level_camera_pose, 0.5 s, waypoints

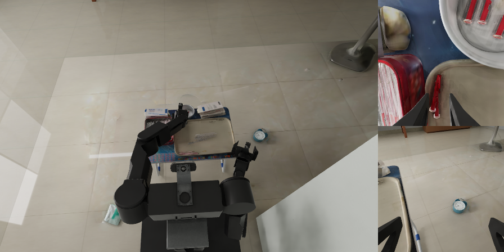R 321 1207 598, 34 30 89, 93 0 -36, 99. L -106 1251 794, -22 95 24, 97 22 0, 23. Camera 1294, -2 85 52, 100 2 0
R580802400534530589593500464099 L474813448478595524597522500023

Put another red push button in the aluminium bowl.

L473815448476594523597525501024
